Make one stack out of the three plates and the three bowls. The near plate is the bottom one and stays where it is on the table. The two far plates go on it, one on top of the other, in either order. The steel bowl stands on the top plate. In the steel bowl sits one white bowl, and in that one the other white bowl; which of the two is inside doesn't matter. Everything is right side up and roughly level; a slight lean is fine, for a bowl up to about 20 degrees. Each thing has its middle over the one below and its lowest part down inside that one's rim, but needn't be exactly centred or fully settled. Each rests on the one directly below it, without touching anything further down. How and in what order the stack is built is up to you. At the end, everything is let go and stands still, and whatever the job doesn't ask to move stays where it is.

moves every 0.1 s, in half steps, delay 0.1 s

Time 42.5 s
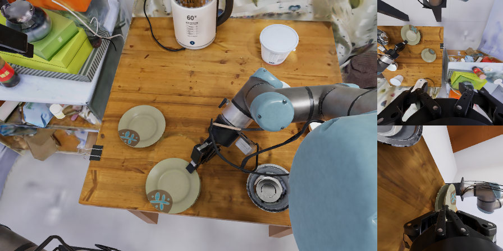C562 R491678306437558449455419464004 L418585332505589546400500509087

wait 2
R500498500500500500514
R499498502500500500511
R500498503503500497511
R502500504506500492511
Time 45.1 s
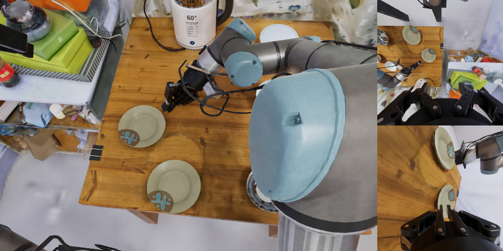C562 R472674354430564469441423474015 L418585332505589546400500509087

R500506500
hold
hold
hold
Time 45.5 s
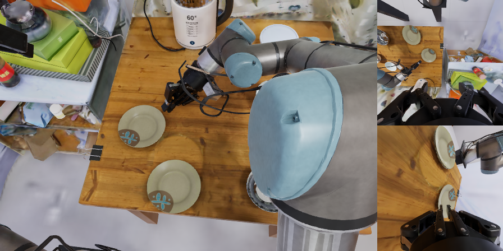C562 R472675354430564469441423474015 L418585332505589546400500509087

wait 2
R498506499500500500510
R497512497500500500510
R489530494500500500510
R482548491500500500510
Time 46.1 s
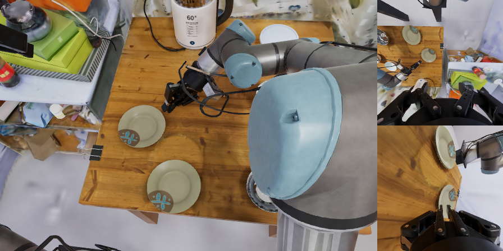C562 R472676354430564469441423474018 L418585332505589546400500509087

R469556485
R457558480
R457544480
R459530480
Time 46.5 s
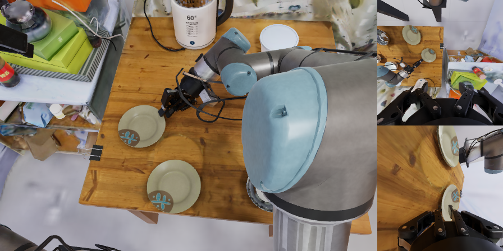C562 R469682353430564469441423474025 L418585332505589546400500509087

R470518486
R482510491
R489504494
R494502498
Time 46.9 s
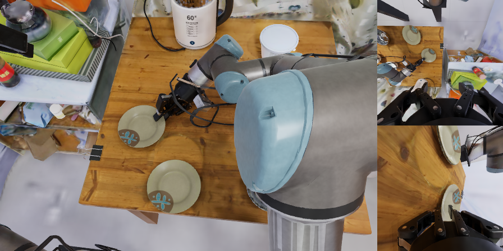C562 R465685351430564469441423474025 L418585332505589546400500509087

hold
hold
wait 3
R502498501500500500474
R502498501500500500474
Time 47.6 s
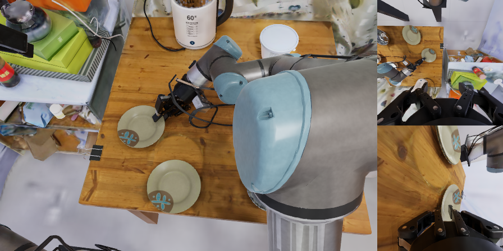C562 R464685351430564468441423474025 L418585332505589546400500509087

R502498501500500500474
R502496501
R500496500500500500484
R502494501500500500492
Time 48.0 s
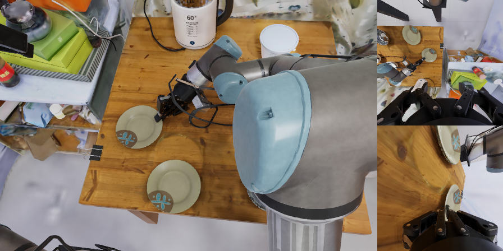C562 R464685351430564468441423474007 L418585332505589546400500509087

R502486501500500500492
R502480501500500500492
R500458500
R500438500
